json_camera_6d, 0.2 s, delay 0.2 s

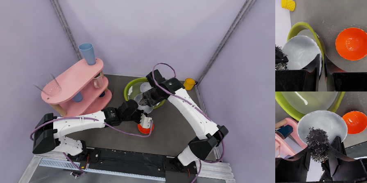R 55 55 673, -14 23 96, 48 87 -14, 38. L 43 143 699, 79 13 61, -18 98 3, 7. Camera 827, 2 -62 -79
{"right": {"position": [0.055, 0.055, 0.673], "rotation": [0.868, -0.440, 0.231, 0.477, 0.867, -0.141], "gripper": 0.038}, "left": {"position": [0.043, 0.143, 0.699], "rotation": [0.592, 0.131, -0.795, -0.182, 0.983, 0.026], "gripper": 0.007}}

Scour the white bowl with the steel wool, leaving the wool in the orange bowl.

{"right": {"position": [0.053, 0.061, 0.673], "rotation": [0.857, -0.458, 0.236, 0.500, 0.849, -0.172], "gripper": 0.000}, "left": {"position": [0.043, 0.142, 0.699], "rotation": [0.591, 0.131, -0.796, -0.181, 0.983, 0.027], "gripper": 0.000}}
